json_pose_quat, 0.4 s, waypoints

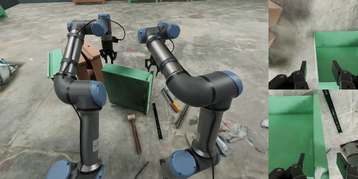R 523 -228 361, -46 21 -86, -43 -90 1, 55. L 680 83 369, -14 5 -99, -43 -90 2, 45. Camera -121 -63 912, 68 -4 -74, -7 -100 -1
{"right": {"position": [0.523, -0.228, 0.361], "rotation": [0.051, -0.941, 0.216, 0.256], "gripper": 0.055}, "left": {"position": [0.680, 0.083, 0.369], "rotation": [0.009, -0.972, 0.221, 0.074], "gripper": 0.045}}

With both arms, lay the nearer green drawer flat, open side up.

{"right": {"position": [0.521, -0.227, 0.358], "rotation": [0.050, -0.940, 0.216, 0.260]}, "left": {"position": [0.678, 0.084, 0.363], "rotation": [0.011, -0.972, 0.221, 0.084]}}
